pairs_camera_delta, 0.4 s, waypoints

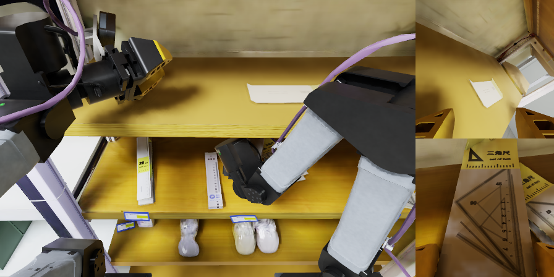R 114 63 682, 18 -19 96, 98 11 -16, 74. L -81 -128 420, 80 -39 46, 38 -27 -89, 45. Camera 526, -1 -76 -65

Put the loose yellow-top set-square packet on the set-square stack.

R: position x=+32 y=-9 z=-38 rotation rx=+11.2 ry=+3.2 rz=-0.8 grip=-10 | L: position x=+0 y=+0 z=+0 rotation rx=+0.1 ry=+0.0 rz=+0.1 grip=+1
